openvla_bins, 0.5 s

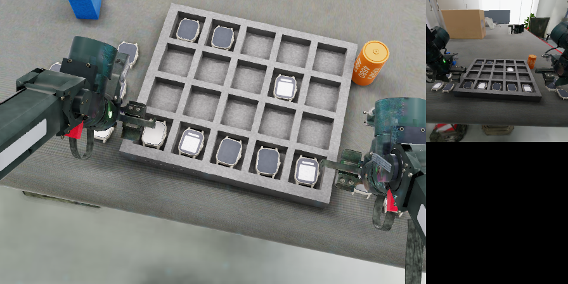R 247 61 769, 7 11 99, -97 -24 10, 38. L -167 -38 819, 9 6 99, -97 -22 10, 50. Camera 803, 0 -35 -94

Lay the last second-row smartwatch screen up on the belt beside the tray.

132 142 155 127 128 127 80 128 128 128 128 128 128 149
